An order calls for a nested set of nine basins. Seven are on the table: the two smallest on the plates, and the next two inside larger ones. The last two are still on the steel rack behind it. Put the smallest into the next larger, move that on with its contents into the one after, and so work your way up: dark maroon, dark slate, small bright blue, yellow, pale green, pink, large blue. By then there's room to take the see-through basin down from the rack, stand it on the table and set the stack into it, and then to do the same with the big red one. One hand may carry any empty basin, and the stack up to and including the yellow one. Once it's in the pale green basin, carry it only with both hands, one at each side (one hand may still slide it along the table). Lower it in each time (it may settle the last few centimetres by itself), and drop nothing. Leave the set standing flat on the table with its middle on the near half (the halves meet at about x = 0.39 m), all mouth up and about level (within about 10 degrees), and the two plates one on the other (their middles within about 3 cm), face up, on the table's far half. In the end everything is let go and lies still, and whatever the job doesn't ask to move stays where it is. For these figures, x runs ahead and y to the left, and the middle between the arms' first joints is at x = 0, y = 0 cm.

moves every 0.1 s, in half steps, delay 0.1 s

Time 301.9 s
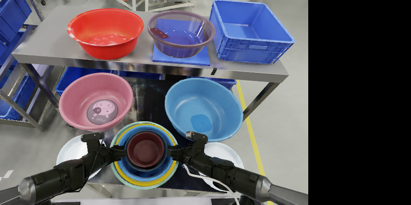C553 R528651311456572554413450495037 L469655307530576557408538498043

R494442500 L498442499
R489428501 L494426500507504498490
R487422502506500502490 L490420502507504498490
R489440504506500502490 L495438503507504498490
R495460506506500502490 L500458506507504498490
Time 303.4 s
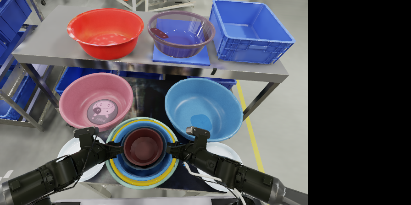C553 R526640310456571555413451494037 L467644306530576557408538498043

R499498502 L506496500
L506498500
L504498498
L504498498
L504498498
L504498498
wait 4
R494476500 L497476500
R490452499 L491450498
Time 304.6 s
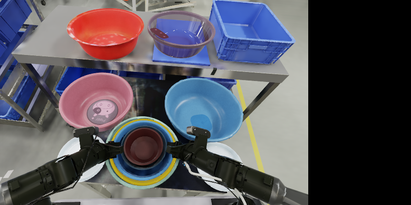C553 R525638310456571555413450494037 L466642306530575558407538499043

R483418501499502502490 L482418503
R479398503 L475398507
R475400513 L470400516497502500490
R470412519496502502490 L466412523
R464434529495502503490 L461434532494500500490
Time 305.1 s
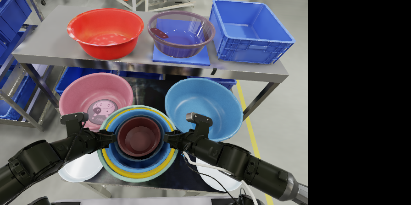C553 R521619313456570556413450494037 L462624309531575559407538501043

R460446537 L458448538494500500490
R457462545 L458464548493500499490
R455470551497504500490 L457476555493500499490
R449478561 L449486567491500498490
R442484569 L444492573491502498490
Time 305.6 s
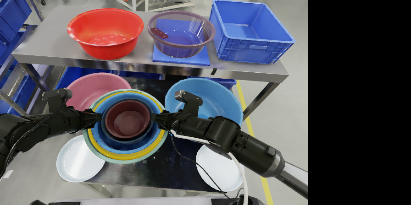C553 R509610325456570556414449496038 L450613323529575560406535502042

R434488578499504502490 L436498582491502495490
R430490582 L432502586491502492490
R427492585 L430506588492504491490
R427492585503502500490 L432506586492504491490
R429492581 L433508585494504489490
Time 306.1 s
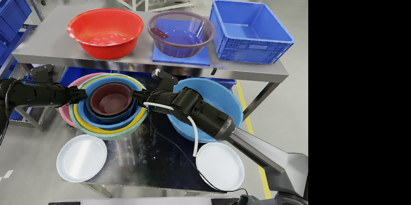C553 R494610343457571556414449499038 L435613341528576559406533502041

R430492580502502501490 L434508583494506489490
R434498575 L438514579495506488490
R435500571503502500490 L440518575495506488490
R451502553 L457520555496506486490
R465502536 L470518537496506486490
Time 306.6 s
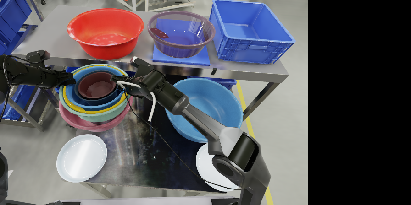C553 R478618361459572556414449503038 L418620362528578556405532503040

R488486511 L494502510498506485490
R503468497507498501490 L508484494500504484490
R511454491508496499490 L516472485502502483490
R512448489510496501490 L517464483503502484490
R512448489510496501490 L519464482503502484490
